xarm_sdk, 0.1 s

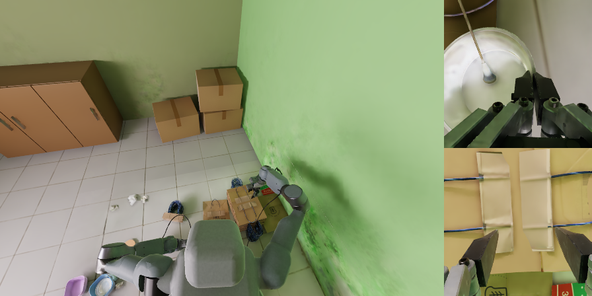R 554 -289 261, -7 23 -97, 97 23 -2, 58. L 243 128 69, 13 -56 -82, -99 -5 -12, 3. Camera -73 -1 1545, 66 -4 -75, -4 -100 3
right.set_servo_cartesian([553.9, -288.9, 261.4, -178.9, -13.9, 103.2])
right.set_gripper_position(486)
left.set_servo_cartesian([243.5, 128.0, 68.5, -171.4, -34.1, -91.7])
left.set_gripper_position(24)

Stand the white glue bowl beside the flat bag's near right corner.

right.set_servo_cartesian([554.0, -289.1, 261.4, -178.9, -13.9, 103.1])
right.set_gripper_position(490)
left.set_servo_cartesian([233.4, 93.6, 70.4, -171.4, -34.6, -93.7])
left.set_gripper_position(0)
